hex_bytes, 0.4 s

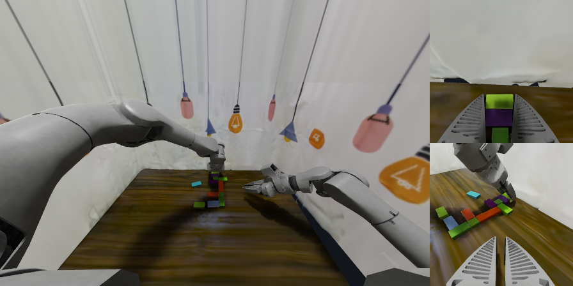R 173 515 486, -57 64 51, 66 0 75, 15. L 5 563 671, -2 82 57, 100 0 4, 57. Base. Camera 585, 0 45 89, 100 -1 0

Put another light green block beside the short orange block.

800800800800800800DD27FB8087EE80880080199A800800800
